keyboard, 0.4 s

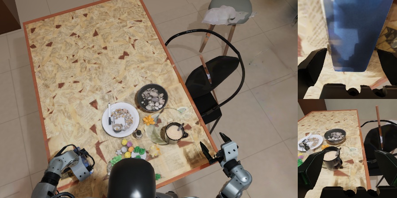R 238 864 249, -42 26 87, 91 6 42, 82. L -317 1060 203, -9 99 11, -80 0 -61, 82. Camera 1080, 0 90 44, 100 0 0

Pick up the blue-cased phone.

R> d1 s1 L> f1
